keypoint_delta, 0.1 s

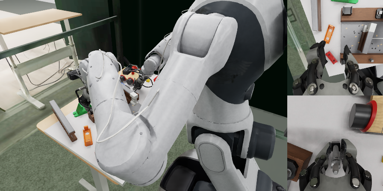R -53 684 997, -46 86 22, 42 -1 91, 22. L -214 482 591, -33 87 37, 75 0 66, 39. Camera 698, 0 60 80, 100 0 0

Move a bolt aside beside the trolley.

R500500500494500487506500512 L500500500503501503497500497
